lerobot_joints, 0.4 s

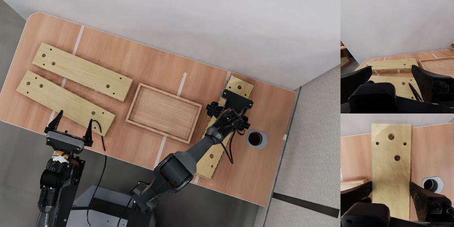R joints -33 113 -81 5 52 -24, 380 -335 74, 23 -2 -97, -12 -99 0, 91. L joints 3 1 -1 -6 19 13, 180 161 161, 97 7 -25, 4 -99 -13, 100. Camera 137 -197 1521, 12 4 -99, 33 -94 0
{"right_j1.pos": -33.3, "right_j2.pos": 112.8, "right_j3.pos": -81.2, "right_j4.pos": 5.4, "right_j5.pos": 52.3, "right_j6.pos": -23.8, "right_grip.pos": 91, "left_j1.pos": 3.3, "left_j2.pos": 0.7, "left_j3.pos": -0.7, "left_j4.pos": -6.3, "left_j5.pos": 19.3, "left_j6.pos": 12.9, "left_grip.pos": 100}

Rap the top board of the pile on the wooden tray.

{"right_j1.pos": -33.3, "right_j2.pos": 111.1, "right_j3.pos": -85.2, "right_j4.pos": 5.0, "right_j5.pos": 58.2, "right_j6.pos": -23.1, "right_grip.pos": 51, "left_j1.pos": 3.3, "left_j2.pos": 0.7, "left_j3.pos": -0.7, "left_j4.pos": -6.3, "left_j5.pos": 19.3, "left_j6.pos": 12.9, "left_grip.pos": 100}
